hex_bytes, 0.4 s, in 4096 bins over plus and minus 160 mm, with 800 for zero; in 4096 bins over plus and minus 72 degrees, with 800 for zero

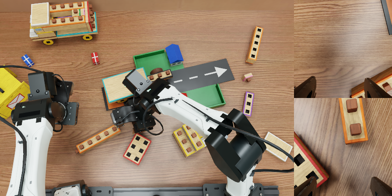R -47 832 205, -39 90 -20, -37 5 93, 61. L -254 758 224, -5 96 29, 100 7 -7, 55. Camera 899, 0 94 34, 100 0 0

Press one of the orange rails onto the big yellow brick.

42C79640466B7B7B8258B757C339AB72D70DBF1672
